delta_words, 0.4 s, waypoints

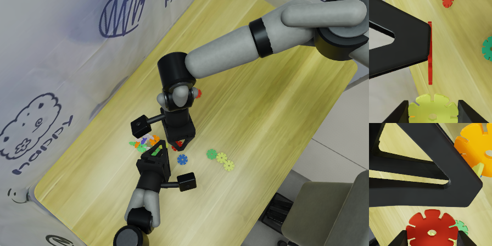R -11 719 89, 4 85 -53, -25 52 81, 32. L -55 734 78, 23 48 85, 11 85 -51, 31. Camera 875, 0 98 19, 100 0 0

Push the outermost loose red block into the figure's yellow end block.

R left 3 away 2 tipright 1 close 4 L right 0 close 31
